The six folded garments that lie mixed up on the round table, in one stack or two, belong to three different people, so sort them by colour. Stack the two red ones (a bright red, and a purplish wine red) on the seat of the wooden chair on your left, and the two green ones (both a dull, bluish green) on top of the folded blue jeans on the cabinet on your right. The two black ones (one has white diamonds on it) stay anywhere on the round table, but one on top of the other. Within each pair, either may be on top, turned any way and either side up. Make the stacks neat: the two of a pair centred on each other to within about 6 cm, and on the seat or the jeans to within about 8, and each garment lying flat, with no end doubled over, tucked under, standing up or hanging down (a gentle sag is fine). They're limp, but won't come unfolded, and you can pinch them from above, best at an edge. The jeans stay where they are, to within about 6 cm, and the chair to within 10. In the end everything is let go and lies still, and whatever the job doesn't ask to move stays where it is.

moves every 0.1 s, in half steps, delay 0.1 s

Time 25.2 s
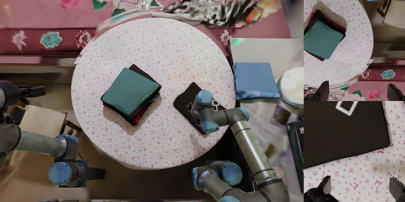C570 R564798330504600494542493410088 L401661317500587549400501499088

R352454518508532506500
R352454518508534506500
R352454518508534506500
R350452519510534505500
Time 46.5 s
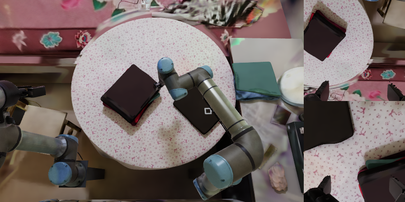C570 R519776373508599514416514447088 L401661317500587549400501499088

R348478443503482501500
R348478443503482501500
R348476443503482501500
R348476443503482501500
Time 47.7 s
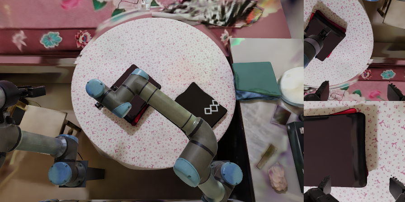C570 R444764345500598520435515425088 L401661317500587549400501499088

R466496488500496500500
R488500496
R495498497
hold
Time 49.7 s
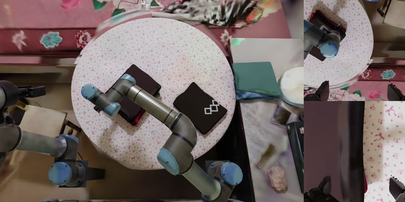C570 R437805354511599513439517423088 L401661317500587549400501499088

R500542506
R501524502
R501516502
R503508501
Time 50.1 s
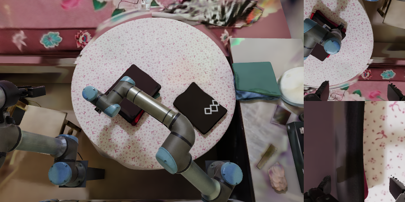C570 R437811355511598514439517423088 L401661317500587549400501499088

R503504501
hold
hold
hold
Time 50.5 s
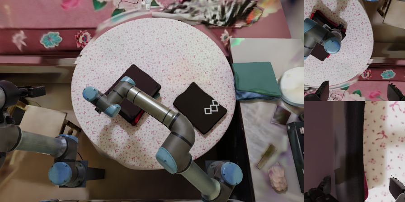C570 R437811355511598514439517423088 L401661317500587549400501499088

R500500500500500500460
R500500500500500500460
R500500500500500500460
R500500500500500500460
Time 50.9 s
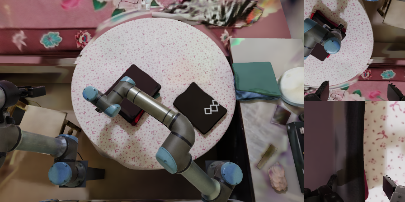C570 R437811355511598514439518423056 L401661317500587549400501499088

R500500500500500500460
R500500500500500500460
R500500500500500500466
R500500500498500501482
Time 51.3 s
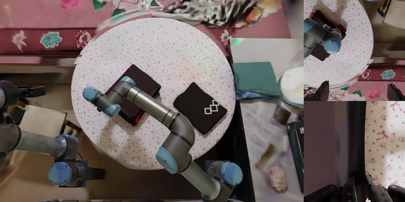C570 R437811355511598514439517423010 L401661317500587549400501499088

R500500500500500500491
R500500500500500500491
R500500500500500500491
hold
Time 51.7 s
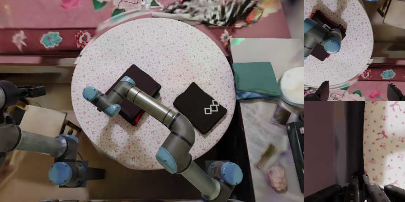C570 R437811355511598514439517423009 L401661317500587549400501499088

hold
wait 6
R500492500
R503484501
R505462503
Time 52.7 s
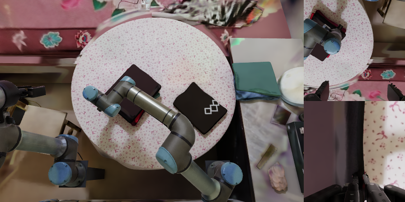C570 R438810355511599513439517423009 L401661317500587549400501499088

R508442504
R512414504
R514398504
R519378506
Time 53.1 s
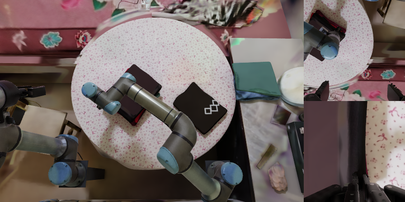C570 R439800355511599513439517423009 L401661317500587549400501499088

R522370508503500501491
R533364510504500505491
R540364512506500506491
R554362516507500508491
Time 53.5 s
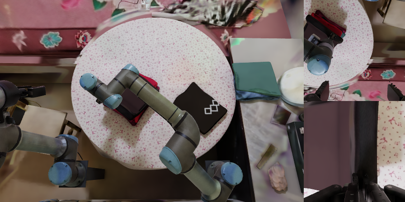C570 R445774357509599515438517423009 L401661317500587549400501499088

R559360518510500509491
R570360521511500513491
R573360522511500515491
R577360523511500515491
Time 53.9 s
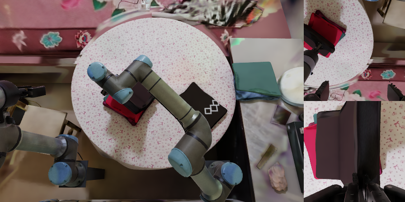C570 R455752360504598520437517424009 L401661317500587549400501499088

R577360523511500515491
R573370522511500513491
R568378519510500511491
R554400516510500509491
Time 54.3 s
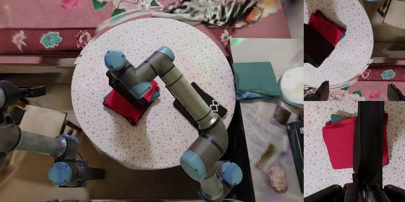C570 R471725365494596527435517426009 L401661317500587549400501499088

R546416512507498508491
R530444507504498507491
R519460506
R507482502
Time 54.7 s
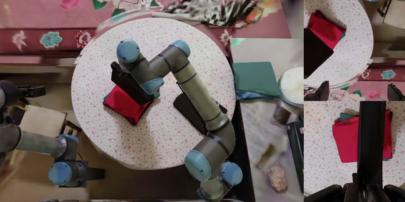C570 R477714367490595530435517426009 L401661317500587549400501499088

R503492501
hold
hold
hold
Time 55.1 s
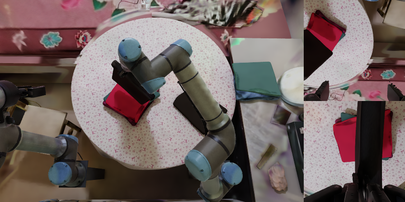C570 R477713367490595530435517426009 L401661317500587549400501499088

hold
hold
hold
hold
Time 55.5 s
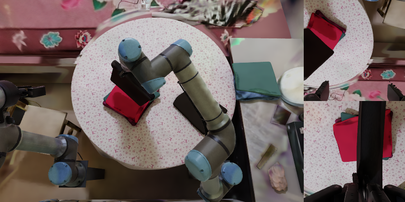C570 R477713367490595530435517426009 L401661317500587549400501499088

hold
hold
hold
hold
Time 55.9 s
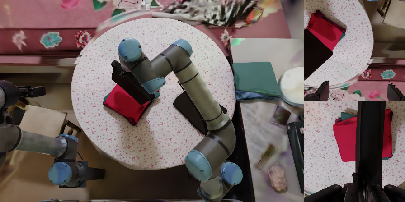C570 R477713367490595530435517426009 L401661317500587549400501499088

hold
hold
hold
hold
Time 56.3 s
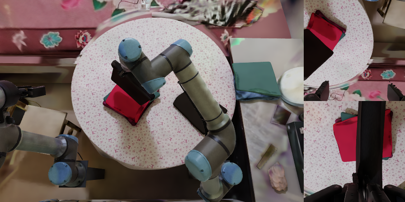C570 R477713367490595530435517426009 L401661317500587549400501499088

R507498502501498502491
R512496504503496501491
R526496514503488501491
R535498522500484500491
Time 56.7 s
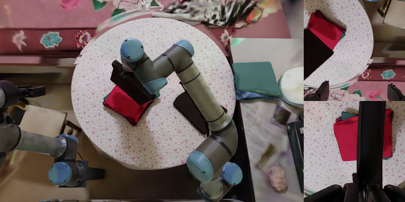C570 R479712368488594531436517425009 L401661317500587549400501499088

R554500535500476500491
R564500540500472500491
R582502550500462500491
R592502555500456500491
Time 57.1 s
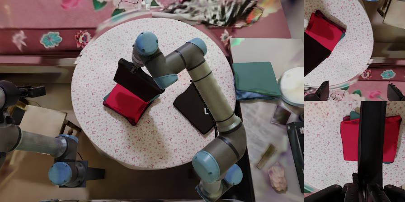C570 R490712375483594528452517414009 L401661317500587549400501499088

R608508565500448500491
R617514571500444500491
R625524576500440500491
R627530576500438500491
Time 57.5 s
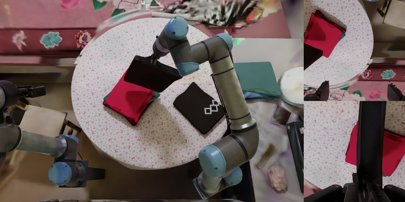C570 R511715388474594520485517403009 L401661317500587549400501499088

R626538574500436500491
R626544574500436500491
R622556569500438500491
R618562564500442500491
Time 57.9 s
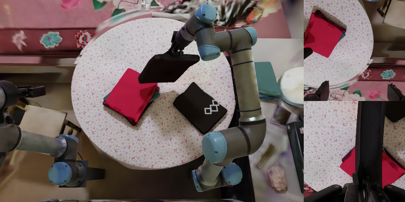C570 R534722401468594509525517405009 L401661317500587549400501499088

R611568543500448500491
R606570528500452500491
R597572501500460500491
R593568488500466500491
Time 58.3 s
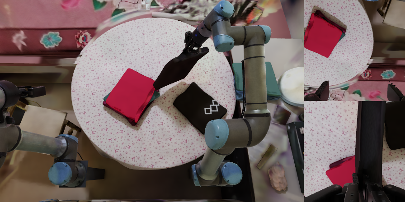C570 R554735406467594499553517417009 L401661317500587549400501499088

R585568463500476500491
R582562449500480500491
R573564423499488498491
R569562411499492496491
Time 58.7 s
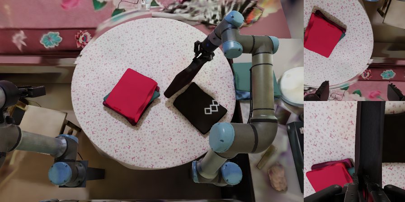C570 R567745399467594494563517425009 L401661317500587549400501499088

R564566396499496490491
R562568395500498487491
R559572394498498482491
R560574396497498480491
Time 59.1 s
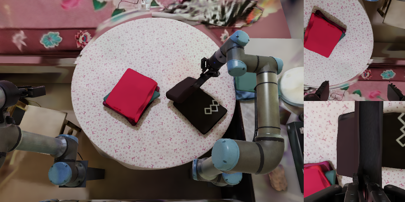C570 R579758380474596493567513427009 L401661317500587549400501499088

R559578398496498474491
R559580398497498472491
R556584403497498472491
R554586404497496472491
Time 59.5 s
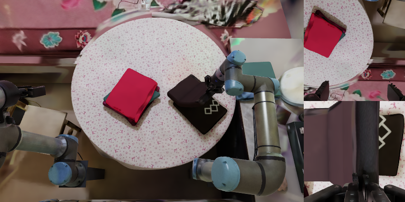C570 R591774359492599490569499428009 L401661317500587549400501499088

R552588409497498473491
R550588411496498476491
R546588417498498482491
R545588421497498484491
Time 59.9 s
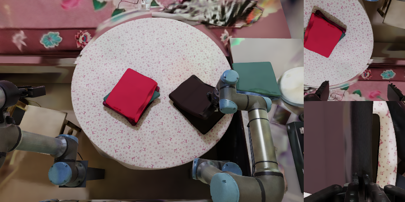C570 R600790343507599489569487429009 L401661317500587549400501499088

R540586430499500490491
R536586437498500494491
R529578448
R525570456
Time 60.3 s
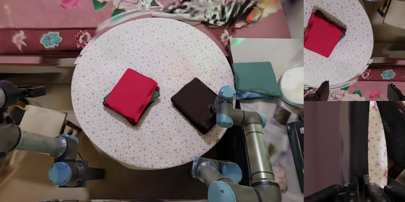C570 R606804332512599488569483429009 L401661317500587549400501499088

R518558466
R516552472
R510540480
R508532485
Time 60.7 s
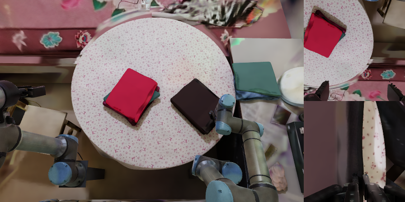C570 R609814326512599488569483430009 L401661317500587549400501499088

R504520492
R504516494
R503508497500500500522
R501502497500500500522
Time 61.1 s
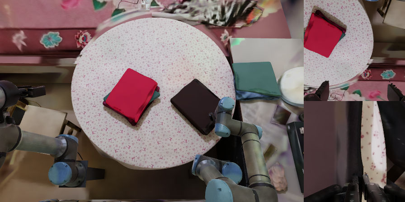C570 R610818325512599488569484430009 L401661317500587549400501499088

R499500498500500500522
R499500498497500499512
hold
hold
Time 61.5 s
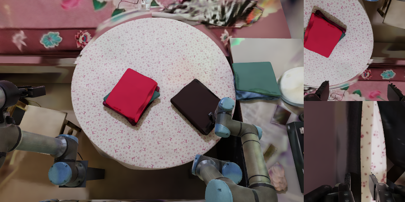C570 R609818324512599488569483430031 L401661317500587549400501499088

hold
hold
hold
R500492500500500500540 L503506503500498500500
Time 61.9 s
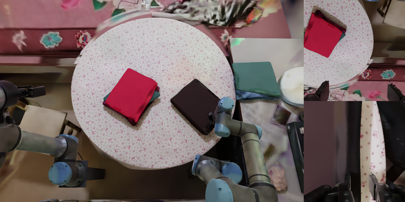C570 R610818324512598488569483430031 L401661317500587549400501499088

R500482500500500500540 L506514506499496498500
R499456504500500500540 L513534515497492497500
R496440508500500500540 L520548521494488494500
R492412520500500500531 L529572530491480492500
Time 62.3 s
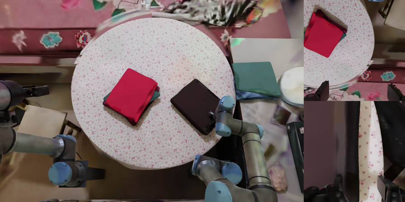C570 R610813325512598488569483430063 L403665318500588548400503495088

R486398528500500500519 L535584535490476491500
R480374542502500499506 L543608540490470489500
R474364549 L548622543489468485500
R472370556 L552636542486466484500
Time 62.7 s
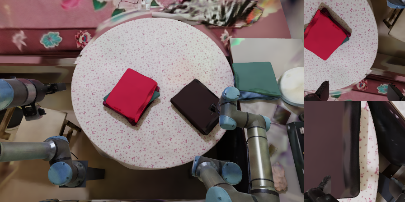C570 R606790332513599488569483430088 L411685326498591542403509476088

R472386556 L551638538486466484500
R476412548 L551640532487464485500
R480426541 L550642530487464485500
R486454526 L551644527487464485500
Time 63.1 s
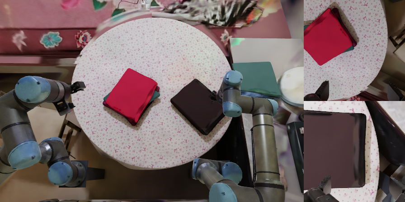C570 R602773340513599488569483430088 L420707332499594534411515457088

R491468518 L551646525486464484500
R496488506 L551646525486464484500
R497494503 L551646525486464484500
L549642528487464485500
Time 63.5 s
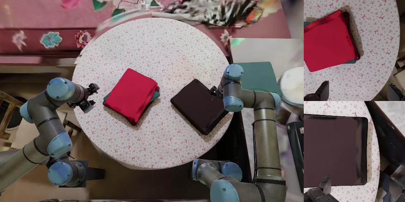C570 R601768343513599488569483430088 L430737337503597525427519434088

L549642526487464485500
L544626523487468487500
L539614521488472489500
L531588517491478492500
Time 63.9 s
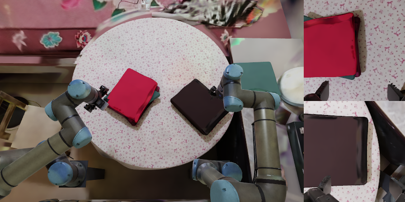C570 R601768343513599488569483430088 L438759341506598519442519421088

L526574514493482492500
L518548509496488495500
L510534505497492497500
L503514503
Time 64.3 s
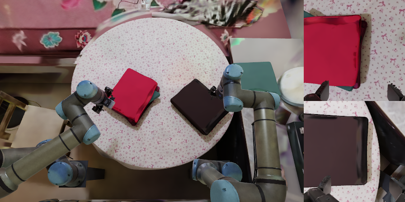C570 R601768343513599488569483430088 L442772344508598516452518414088

L501506502
L500500500
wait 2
L504508499
L508516499
L518536498
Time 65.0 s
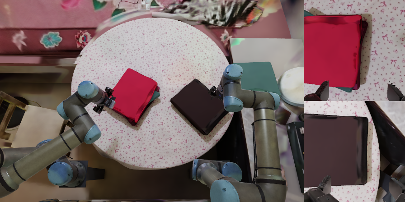C570 R601768343513599488569483430088 L443773344508598515453518414088

L527552497
L538578494
L546592493
L556610492
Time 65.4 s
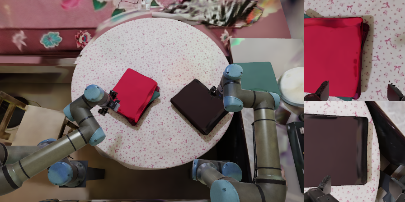C570 R601768343513599488569483430088 L449786343509598515453518414088

L559616493
L554616492
L546608493
L534590493
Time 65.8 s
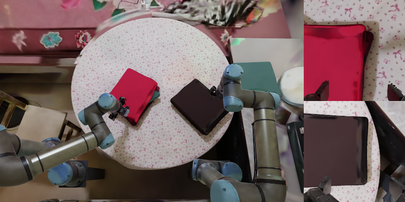C570 R601768343513599488569483430088 L460806342509598515453518414088

L526578496
L514556497
L508544499
L502524499
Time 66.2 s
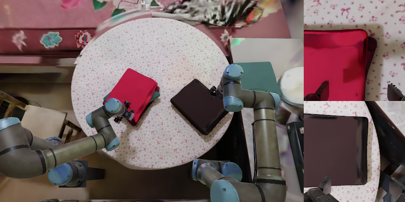C570 R601768343513599488569483430088 L463817341508598515453517414088

L501518497
L499508498
L499504498
hold
